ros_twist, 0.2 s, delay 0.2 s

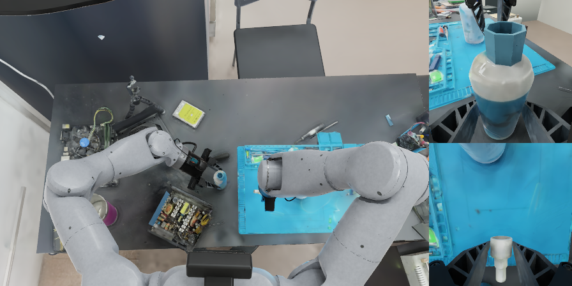R 281 -142 69, -1 2 -100, -100 3 1, 25. L 319 0 40, -31 -81 -50, -93 36 0, 43. Camera 77 3 1197, 31 2 -95, 3 -100 -1

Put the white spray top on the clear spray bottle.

right_twist: {linear: {x: 0.031, y: 0.107, z: 0.143}, angular: {x: 1.35, y: 0.13, z: 0.50}}
right_gripper: {position: 0.020}
left_twist: {linear: {x: 0.000, y: 0.000, z: 0.000}, angular: {x: 0.00, y: 0.00, z: 0.01}}
left_gripper: {position: 0.038}
